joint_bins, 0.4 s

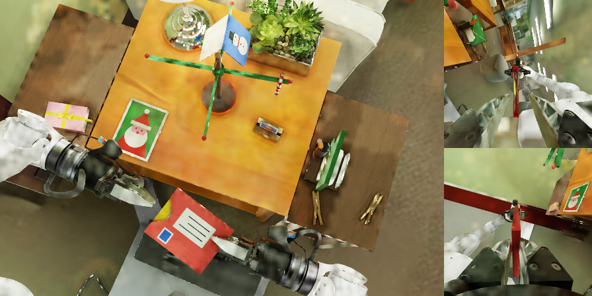R joints -78 -23 34 -98 94 29 62, 245 -34 298, -1 100 8, 25 8 -96, 12. L joints 26 -9 15 -96 -96 33 -71, 264 130 326, -6 -99 -10, -26 -8 96, 39. Camera 224 -60 1336, 20 9 -98, 39 -92 0

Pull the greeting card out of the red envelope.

128 128 128 128 128 128 128 0 132 121 129 125 121 122 139 75
